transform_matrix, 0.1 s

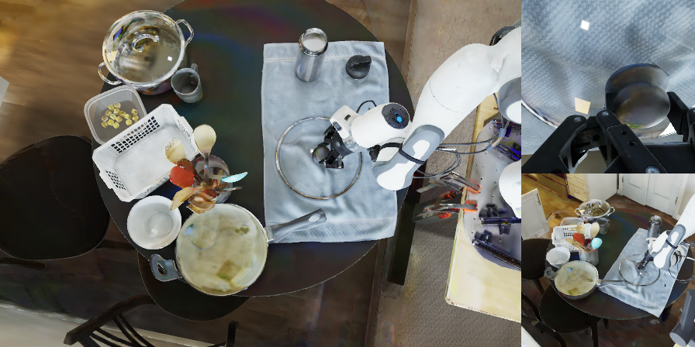R 566 27 55, 36 14 -92, -28 96 4, 51. Camera 667 400 1383, 5 -19 -98, -97 -26 0
matrix: -0.891 -0.276 0.361 0.566 -0.240 0.960 0.142 0.027 -0.386 0.040 -0.922 0.055; gripper: 0.051

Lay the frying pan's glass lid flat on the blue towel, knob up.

matrix: -0.880 -0.276 0.386 0.573 -0.251 0.961 0.116 0.019 -0.403 0.006 -0.915 0.054; gripper: 0.011
